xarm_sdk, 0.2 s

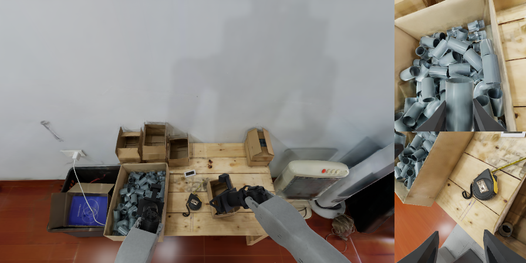R 424 -24 229, 17 65 -74, 53 -69 -49, 46. L 445 266 183, 66 21 -72, -5 -95 -31, 26. Base. Camera 159 60 1084, 60 -1 -80, 0 -100 1
right.set_servo_cartesian([423.7, -24.0, 229.5, -146.2, -27.3, 20.2])
right.set_gripper_position(435)
left.set_servo_cartesian([444.7, 266.2, 182.6, -156.5, -37.8, -17.9])
left.set_gripper_position(245)
base.move(0.0, 0.0, 0.0)

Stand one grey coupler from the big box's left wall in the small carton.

right.set_servo_cartesian([431.0, -20.1, 232.1, -141.8, -28.0, 22.7])
right.set_gripper_position(432)
left.set_servo_cartesian([437.6, 223.0, 187.7, -155.2, -42.8, -30.9])
left.set_gripper_position(180)
base.move(-0.1, 0.2, 0.0)
